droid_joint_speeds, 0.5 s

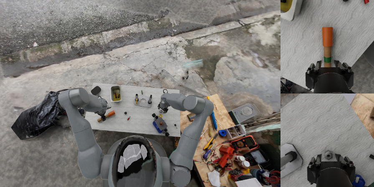R joints -125 -75 48 93 -151 -9 30, 456 -189 255, 0 0 -100, -60 -80 0, 49. L joints -59 -68 150 -106 -102 24 9, 340 343 250, -11 15 -98, -82 -57 0, 46. Camera 61 -6 1553, 39 2 -92, 8 -100 1

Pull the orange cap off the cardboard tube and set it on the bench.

[0.00, 0.00, 0.00, 0.00, 0.00, 0.00, 0.00, 0.49, 0.00, -0.01, 0.00, 0.00, 0.01, 0.00, 0.01, 1.00]
